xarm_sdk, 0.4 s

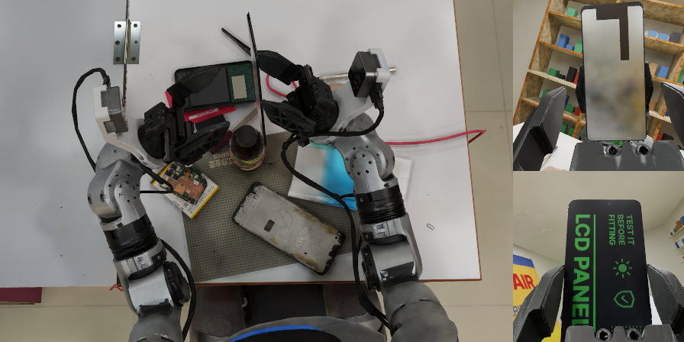R 343 -20 254, 25 67 70, 94 2 -35, 72. L 338 38 230, 22 -82 54, -93 -1 36, 84. Camera 88 27 905, 22 -3 -97, -14 -99 0
right.set_servo_cartesian([343.2, -19.5, 253.5, -26.7, -38.2, -71.7])
right.set_gripper_position(727)
left.set_servo_cartesian([337.6, 37.9, 230.2, 33.7, -49.9, 63.7])
left.set_gripper_position(850)

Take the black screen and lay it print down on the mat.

right.set_servo_cartesian([343.2, -19.6, 253.5, -26.9, -38.2, -71.5])
right.set_gripper_position(595)
left.set_servo_cartesian([333.7, -3.0, 231.5, 34.1, -48.9, 63.1])
